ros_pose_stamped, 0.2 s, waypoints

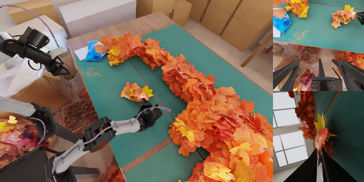R 602 -95 72, 46 85 -24, -22 -15 -96, 9. L 281 222 319, 48 0 -88, 3 -100 1, 90. Camera 323 -406 838, 31 44 -84, 81 -58 0
right_pose: {position: {x: 0.6016, y: -0.0954, z: 0.0724}, orientation: {x: -0.751, y: 0.237, z: -0.115, w: 0.605}}
right_gripper: {position: 0.0092}
left_pose: {position: {x: 0.2812, y: 0.2217, z: 0.3188}, orientation: {x: 0.969, y: 0.015, z: 0.246, w: 0.003}}
left_gripper: {position: 0.0896}

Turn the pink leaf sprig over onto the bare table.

right_pose: {position: {x: 0.5904, y: -0.1153, z: 0.1326}, orientation: {x: -0.744, y: 0.238, z: -0.142, w: 0.607}}
right_gripper: {position: 0.0040}
